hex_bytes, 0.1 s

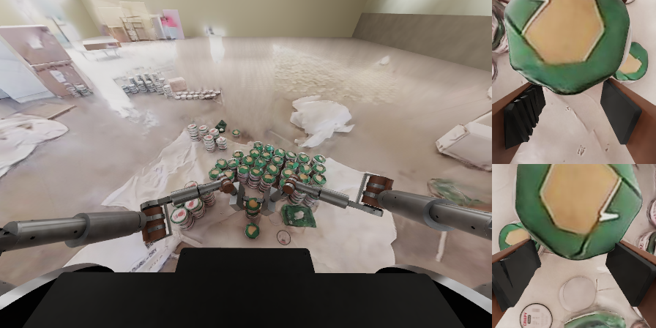R 96 824 377, -39 92 10, 26 0 97, 61. L -3 826 395, 41 91 -5, -10 -1 -100, 52. Base. Camera 964, 0 75 67, 100 -1 0

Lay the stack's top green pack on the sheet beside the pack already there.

80080080080180D8034C38008008008068048004A5800800800
